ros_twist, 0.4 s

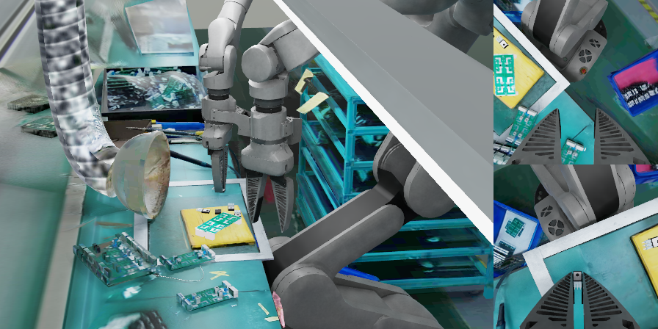R 489 -172 15, 0 0 -100, 55 84 0, 14. L 516 266 117, -2 -1 -100, -59 81 0, 63. Camera 1037 1665 815, -30 -88 -36, -95 32 0

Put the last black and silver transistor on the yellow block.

right_twist: {linear: {x: -0.001, y: 0.000, z: 0.076}, angular: {x: 0.00, y: 0.01, z: 0.00}}
right_gripper: {position: 0.011}
left_twist: {linear: {x: 0.000, y: 0.000, z: 0.000}, angular: {x: 0.00, y: 0.00, z: 0.00}}
left_gripper: {position: 0.064}
